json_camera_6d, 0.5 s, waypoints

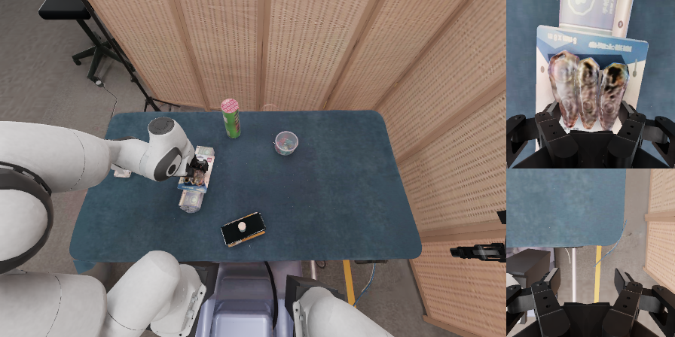R 546 211 503, 1 39 92, 100 0 -1, 64. L -248 9 856, 1 39 92, -100 -4 3, 67. Camera 854, -1 -39 -92
{"right": {"position": [0.546, 0.211, 0.503], "rotation": [0.008, -0.922, 0.388, 1.000, 0.003, -0.013], "gripper": 0.064}, "left": {"position": [-0.248, 0.009, 0.856], "rotation": [-0.050, 0.920, -0.390, -0.999, -0.041, 0.032], "gripper": 0.067}}

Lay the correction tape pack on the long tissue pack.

{"right": {"position": [0.546, 0.211, 0.503], "rotation": [0.008, -0.922, 0.388, 1.000, 0.003, -0.014], "gripper": 0.063}, "left": {"position": [-0.248, 0.010, 0.854], "rotation": [-0.050, 0.920, -0.389, -0.999, -0.044, 0.024], "gripper": 0.085}}
